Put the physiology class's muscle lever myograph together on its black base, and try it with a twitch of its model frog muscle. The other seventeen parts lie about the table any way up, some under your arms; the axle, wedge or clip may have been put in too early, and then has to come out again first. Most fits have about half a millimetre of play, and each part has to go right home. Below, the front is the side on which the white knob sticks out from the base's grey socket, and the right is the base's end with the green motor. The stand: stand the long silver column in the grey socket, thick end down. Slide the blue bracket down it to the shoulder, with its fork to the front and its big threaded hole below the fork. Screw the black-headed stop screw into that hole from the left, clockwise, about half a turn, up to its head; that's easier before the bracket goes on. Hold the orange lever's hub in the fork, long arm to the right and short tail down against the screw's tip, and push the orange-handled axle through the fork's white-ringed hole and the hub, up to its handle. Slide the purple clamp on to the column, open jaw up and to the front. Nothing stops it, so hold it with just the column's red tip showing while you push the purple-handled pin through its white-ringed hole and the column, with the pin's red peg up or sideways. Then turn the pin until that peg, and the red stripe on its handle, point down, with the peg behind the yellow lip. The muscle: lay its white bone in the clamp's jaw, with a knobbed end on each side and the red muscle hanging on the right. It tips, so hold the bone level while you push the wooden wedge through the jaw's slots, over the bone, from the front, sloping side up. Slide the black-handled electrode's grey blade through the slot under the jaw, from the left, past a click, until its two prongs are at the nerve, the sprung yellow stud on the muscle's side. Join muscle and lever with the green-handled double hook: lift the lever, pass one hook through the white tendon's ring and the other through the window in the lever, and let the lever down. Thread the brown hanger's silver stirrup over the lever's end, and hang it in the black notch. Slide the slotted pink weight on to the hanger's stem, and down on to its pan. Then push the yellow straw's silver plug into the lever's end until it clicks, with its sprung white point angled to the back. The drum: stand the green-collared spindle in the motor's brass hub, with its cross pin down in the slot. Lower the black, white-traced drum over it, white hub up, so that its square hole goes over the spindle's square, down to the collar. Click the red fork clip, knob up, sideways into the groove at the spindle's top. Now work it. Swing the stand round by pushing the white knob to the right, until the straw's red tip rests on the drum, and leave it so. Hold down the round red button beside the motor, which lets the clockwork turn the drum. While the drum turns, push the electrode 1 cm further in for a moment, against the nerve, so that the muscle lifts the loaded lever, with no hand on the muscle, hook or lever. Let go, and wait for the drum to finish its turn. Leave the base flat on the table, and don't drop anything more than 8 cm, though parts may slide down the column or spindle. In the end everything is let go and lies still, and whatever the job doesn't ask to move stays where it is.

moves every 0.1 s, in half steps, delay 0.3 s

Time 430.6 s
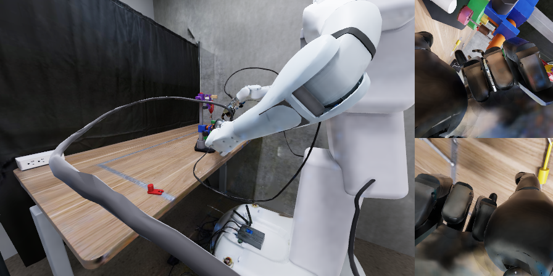C515 R541549565512598513563503423041e650479528 L518554446480568570505429570037e547493315

R505506551509500488500
R508508563513498483500
R510508575516500481500
R508506551511500487500
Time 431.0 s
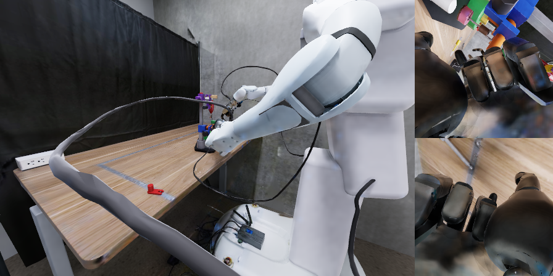C515 R542549579523595523564503423041e644479529 L518554446480568570505429570037e547493315

R509510550511500487500
R514514562513498483500
R517516571515500479500
R512510547511500487500
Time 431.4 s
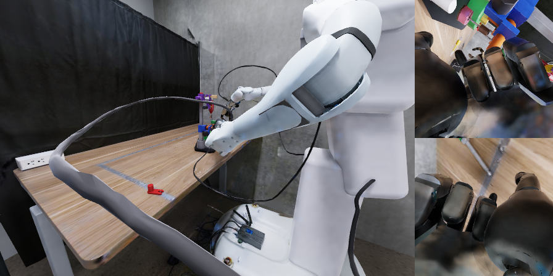C515 R543550590531590530565503424041e639480529 L518554446480568570505429570037e547493315

R515514545510500485500
R521520558514498480500
R523522561515500482500
R518516541509500488500
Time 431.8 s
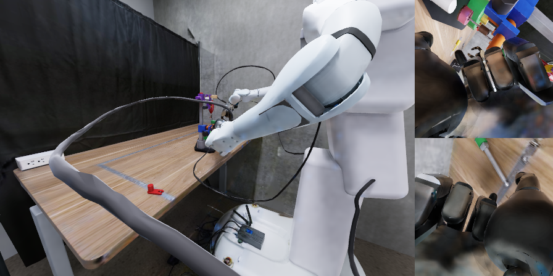C515 R546553601541583538566502425041e633480530 L518554446480568570505429570037e547493315

R516514530507500489500
R515512528510498489500
R515514526508498490500
R515514521507500491500
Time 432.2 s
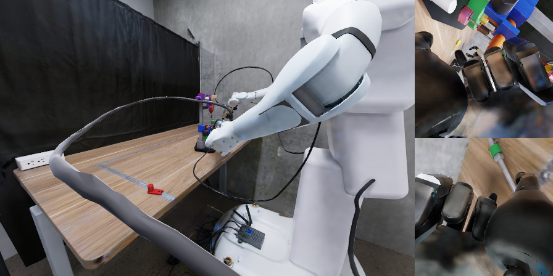C515 R550556610549575544566501425041e629481529 L518554446480568570505429570037e547493315

R511510519505500492500
R508508514504500495500
R507506512504500495500
R507506512504500495500
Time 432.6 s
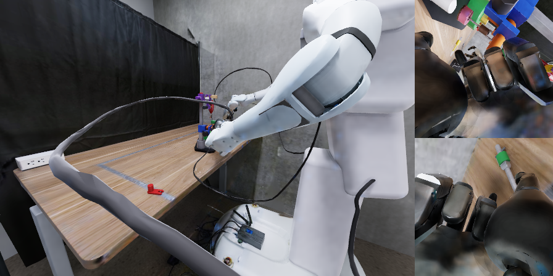C515 R553559615553570548567501426041e626482528 L518554446480568570505429570037e547493315

R507506512504500495500
R507506512504498495500
R501504506
hold
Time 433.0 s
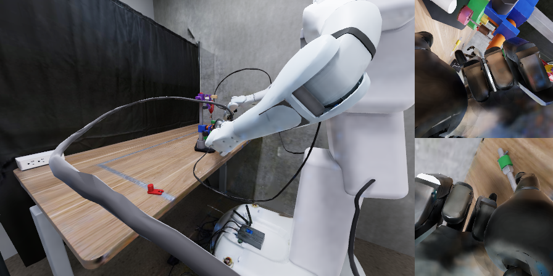C515 R554560617555567550567501425041e625482528 L518554446480568570505429570037e547493315

hold
hold
hold
R509506511
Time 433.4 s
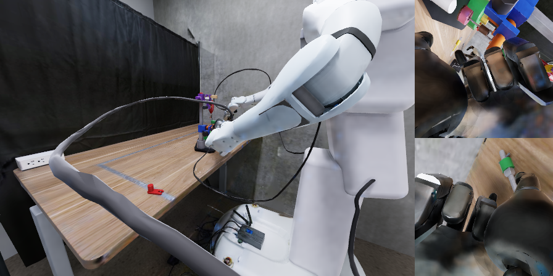C515 R554561618555566551567501426041e625483528 L518554446480568570505429570037e547493315

R521514523
R529518529
R532520530
R520512518
R517514513
R514518512
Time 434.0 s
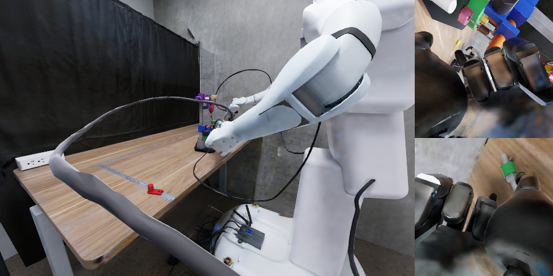C515 R558563623555566552568501427041e625483528 L518554446480568570505429570037e547493315

R517520513
R513514506
R509512504
R508512505
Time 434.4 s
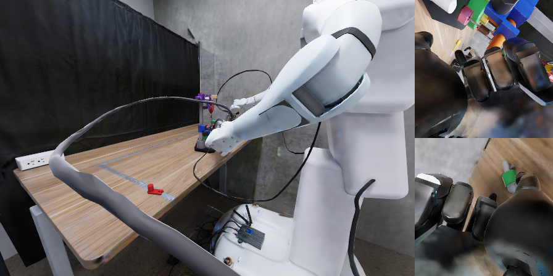C515 R561566626555566551568501426041e624483528 L518554446480568570505429570037e547493315

R510514505
R509516504
R509516504
R508512502
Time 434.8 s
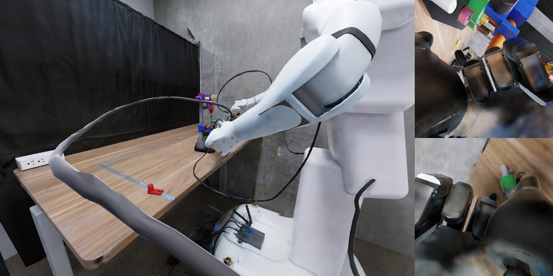C515 R562568627555566551568501426041e624484527 L518554446480568570505429570038e547493315

R505506501
R503504501
hold
hold
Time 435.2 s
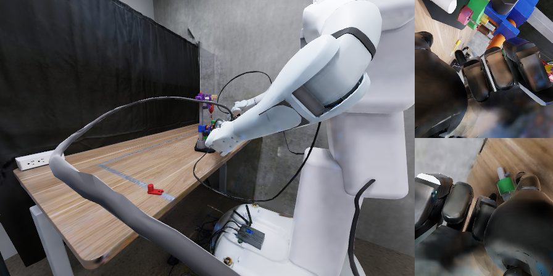C515 R563569628555566551568501426041e623484527 L518554446480568570505429570038e547493315

R499504498499502498485
R499506498499502498485
R500504500500500500494
R504500502
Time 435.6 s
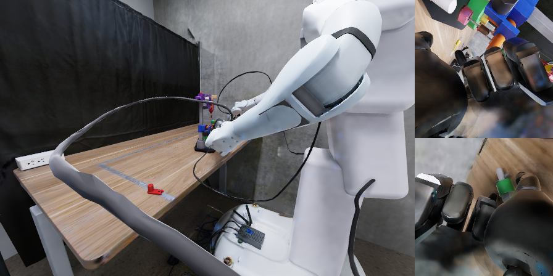C515 R563570627555566551567501426036e623485527 L518554446480568570505429570038e547493315

hold
hold
hold
R501500502500502500472
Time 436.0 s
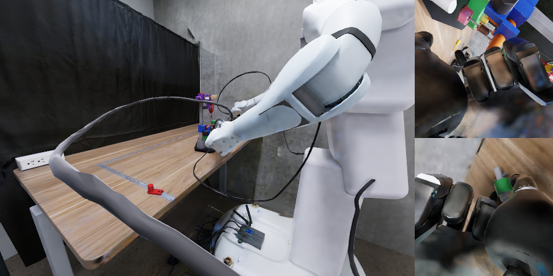C515 R563571627555566551567500426028e622485526 L518554446480568570505429570038e547493315

R500500500500500500472
R500500500500500500484
R500500500500500500484
R500500500500500500484
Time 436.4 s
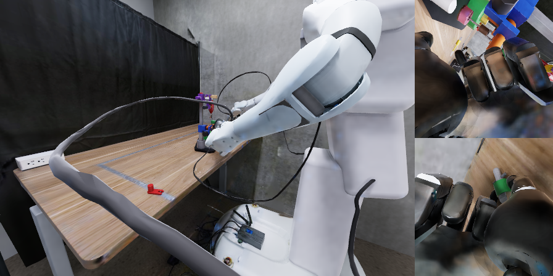C515 R563571627555566551567500426019e622485526 L518554446480568570505429570038e547493315

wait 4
R493472488497500502490 L491508477502488499500
R484446477492500507490 L480516456503476501500
R479438477493498509490 L486522450502474499500
R466464460489496509490 L487516459502476499500
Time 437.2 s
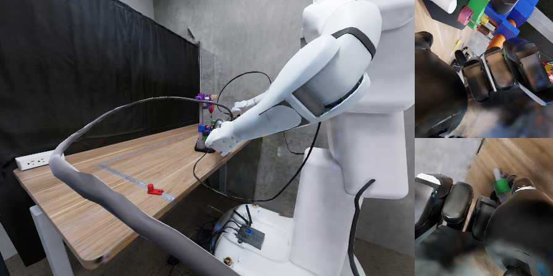C515 R563569626556566550567499426019e624484527 L517554445477568570503429570038e548493314

R461490442484496512490 L483512464503476498500
R454496435480496514490 L479510466503474498500
R473496458487498510490 L488508477501484497500
R471492459487498510490 L489504481501484497500
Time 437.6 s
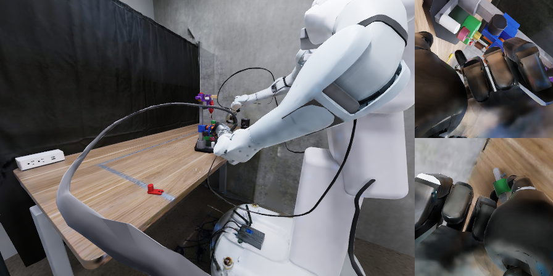C515 R557561619550574545568499427019e630480530 L513557436465566566491427568038e555492309

R466492448482498513490 L481498481502478496500
R457488440480498514490 L481502476501474495500
R472490461487498510490 L489500486502484496500
R471490459487496510490 L487496489502484496500
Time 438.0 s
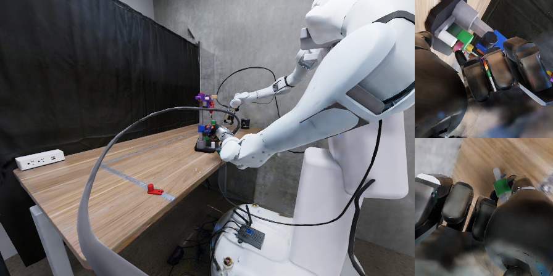C515 R551560609543583536569496428019e632479530 L509558431457566562480427565038e560492307

R466488451484496512490 L481494488501480495500
R457482440480496514490 L480494486503476493500
R472488461487498510490 L488494491504484495500
R473486463487498510490 L487494494503484493500e509500499
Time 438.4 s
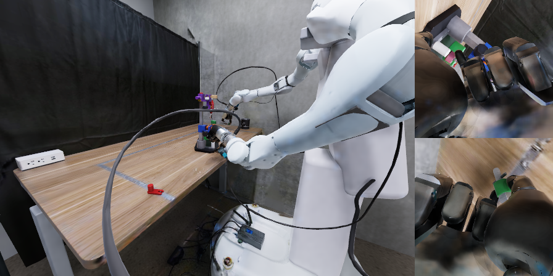C515 R544558599535589528570494429019e634478530 L506558428452567556469427561038e564493306

R467486450482496513490 L479490492502478492500e511502498
R458480439480494514490 L483488494502478492500
R472486461487496510490 L493492497503486493500
R472486461487496510490 L489492497503484493500
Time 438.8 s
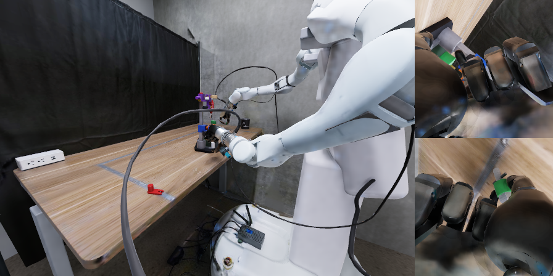C515 R538555590527595517572492431019e635478531 L502557426447568550458427554038e568494306

R467484450484496512490 L481490495505478492500
R458478439480494514490 L479484496507476491500
R472484461487496510490 L490490499503486493500
R473484463488496512490 L490490499503486493500
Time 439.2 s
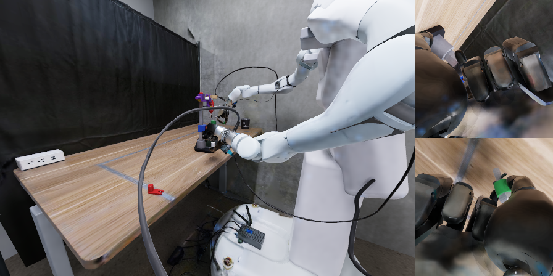C515 R532552581520598508574490434019e636478531 L498555425444570544448428547038e572495307

R467482450483496515490 L484488496504480491500
R460478438479494515490 L482484497507478489500
R473486463487496510490 L491488501505488492500
R475486462487494510490 L488488500505486492500
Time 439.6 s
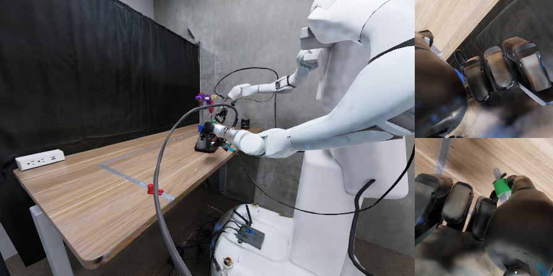C515 R525549571511599497577490437019e636478530 L495553425442572539439431537038e575498309

R469482449482494513490 L482486497507480491500
R461478439480494517490 L479480501508478490500
R463478438481494519490 L480482498508478490500
R465480437480492517490 L479480496510476489500
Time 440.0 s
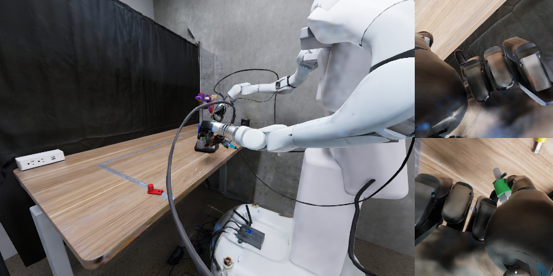C515 R519546562503599486580489441019e636480530 L492551424442574534431433527038e579501312

R466482436481492516490 L479482496510476489500
R465482437481494516490 L479482496510478489500e505522527
R468484435480492517490 L480484493510478489500e500520528
R468484435481492519490 L481484495510478489500
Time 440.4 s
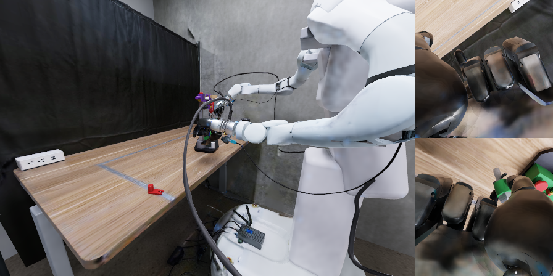C515 R512541550492596472584491446019e636482528 L487548422442577529423438511038e583506317

R470486439481494519490 L483484494510478489500
R472488433480494517490 L480486491511478491500
R473490435481492516490 L479486489511478491500
R473492435483494518490 L480488486511478491500
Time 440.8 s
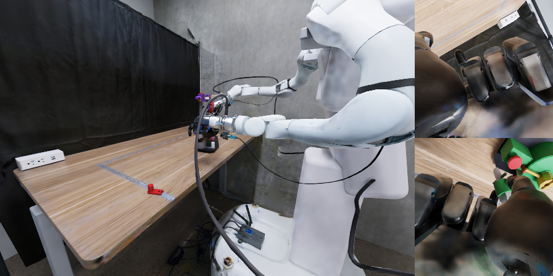C515 R505538537482590459587495451019e636486526 L483545420444579524418444494038e584510323

R474492434481494519490 L481488484511478491500
R478496432481492519490 L481490481511478491500
R477510434483494518490 L479492477513476490500
R478526436481494516490 L476492472514474489500
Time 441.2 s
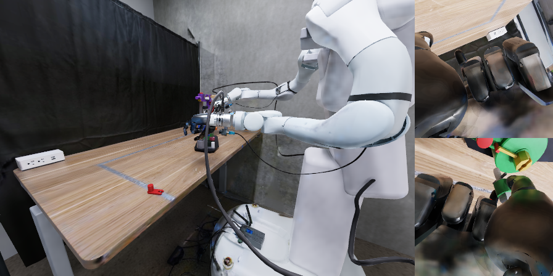C515 R500536523474581447590500456019e634491523 L479543417446581521416450477038e586514331

R487530447486496511490 L480494475512480493500
R496520474493498504490 L478494467512476493500e527512549
R499506494 L475500454514468489500e533514567
L472504442516464488500
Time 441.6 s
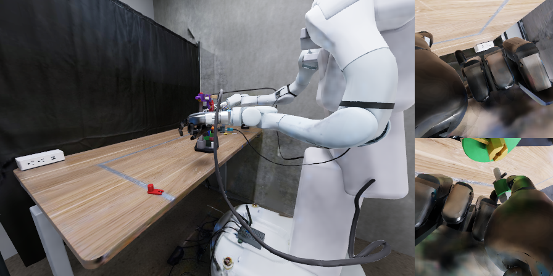C515 R495539511468570437591505459019e633496519 L474542412448583520419459458038e589518341

L471504436517464490500
L472506433516466492500e520506565
L474510429516466492500e525502569
L482510448509478495500
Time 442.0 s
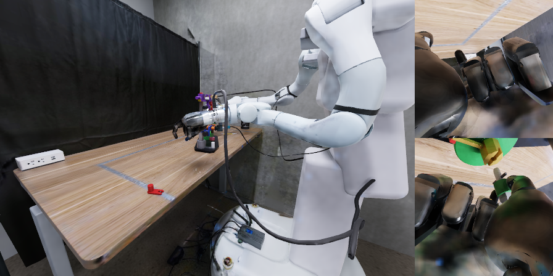C515 R495539511468570436591505459019e632497518 L470542402450585518427470438038e592520350

L484510446509478495500
L484514438510474494500e502500543
L485512444511476496500e500500539
L486514441510478497500
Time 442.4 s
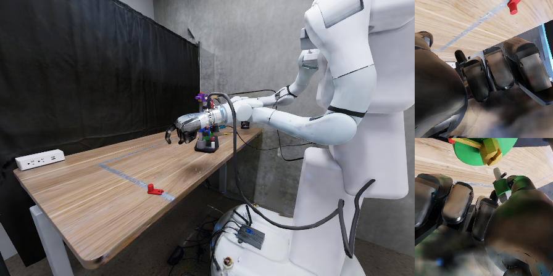C515 R495539511468570436591505459019e632497518 L466544392450585516439479424038e594520360

L483516433510476497500
L484516435509476495500
L486516434510476497500
L487520431510476497500
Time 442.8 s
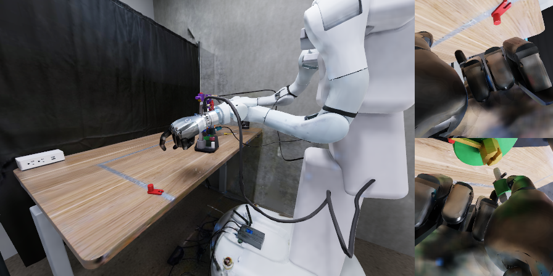C515 R495539511468570436591505459019e632497518 L463547380451586515451487414038e593521366

L488520426508476498500
L491514450505484497500
L493512457503486498500e491500517
L493512462503488498500e491500517
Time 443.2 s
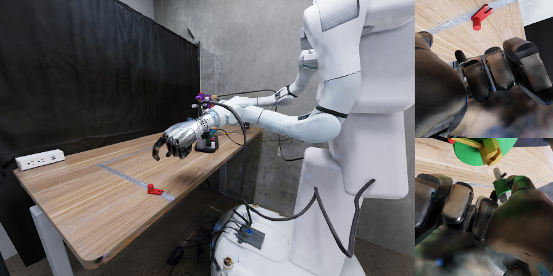C515 R495539511468570436591505459019e632497518 L461551367450586513465494406038e589521369

L496512463505488497500
L496510470504490500500
L497510476504492500500
L498508478502494499500
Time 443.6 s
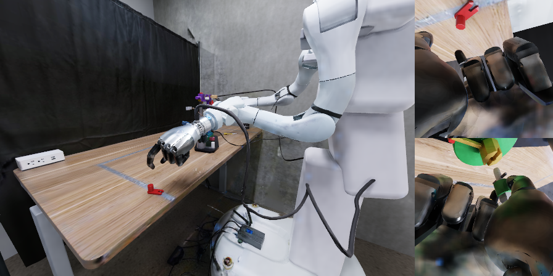C515 R495539511468570436591505459019e632497518 L460553360451586511473497404038e587521371

L499506482502494499500
L498506485
L498506485502496499500
L497506483502494499500
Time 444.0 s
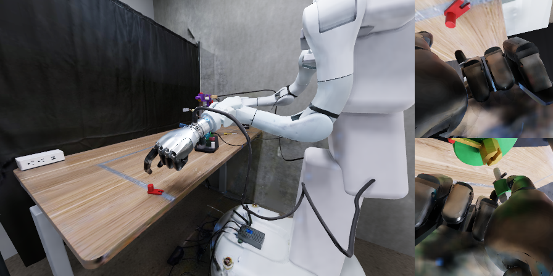C515 R495539511468570436591505459019e632497518 L459554356450586510478499403038e586521372

L497504488
L499502494
hold
hold
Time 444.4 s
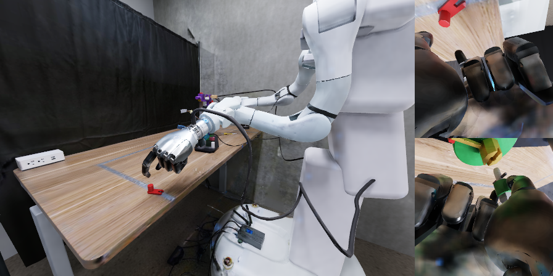C515 R495539511468570436591505459019e632497518 L458555353450586510481500402038e584521372

hold
R503504501
R504510502
R505516501
R505518501501502497490
R504512500
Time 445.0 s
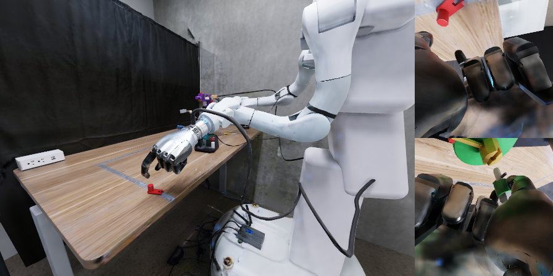C515 R495540511468570436591506459019e632497518 L458555353451586509481500402038e584521373

R502506499
hold
hold
R501506502
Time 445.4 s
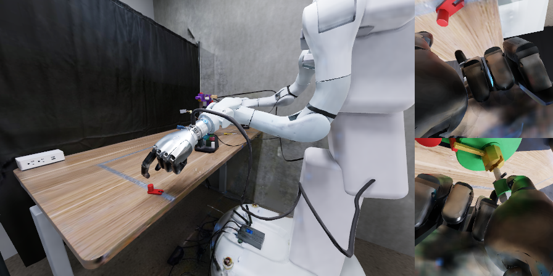C515 R496542511468571437591505459019e633498518 L459555353451586509481500402038e584521373

R502510503
R504512502
R502512499
R500512500
R502514499
R501510502
